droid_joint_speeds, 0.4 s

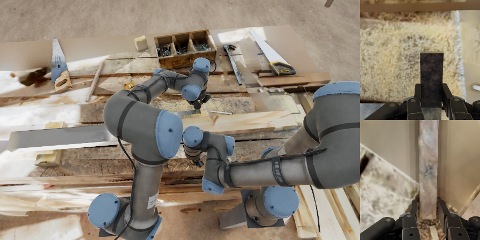R joints -16 -91 -139 -44 86 131, 234 -29 21, 4 -7 -100, -84 -55 0, 28. L joints -115 -122 -88 -60 90 -30, 543 -75 55, -1 1 -100, 8 -100 -1, 27. Camera -110 44 996, 51 -1 -86, -5 -100 -1

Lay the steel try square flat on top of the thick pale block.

[-0.04, 0.19, 0.07, -0.25, -0.01, -0.04, 0.52, 0.00, 0.00, 0.01, -0.01, 0.00, 0.00, 1.00]
